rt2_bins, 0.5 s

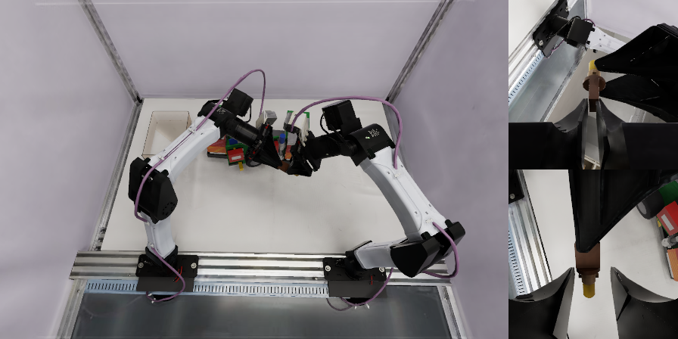R 231 -82 286, 15 78 -61, 95 -28 -13, 41. L 241 -45 282, -29 -87 -39, 3 -41 91, 10. Camera -173 12 956, 50 1 -87, 2 -100 -1

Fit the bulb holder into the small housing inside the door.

0 127 121 133 127 130 132 138 128 128 128 127 127 128 255
